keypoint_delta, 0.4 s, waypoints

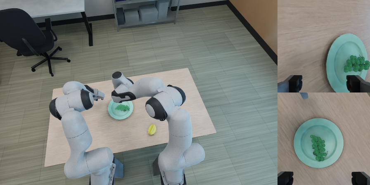R -156 1112 616, 1 100 0, 40 0 92, 78. L -377 1238 640, 49 87 1, 87 -48 -10, 60. Camera 1358, -1 87 50, 100 1 0

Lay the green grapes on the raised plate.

R500500500500500500500500500 L502492494505496498498502498
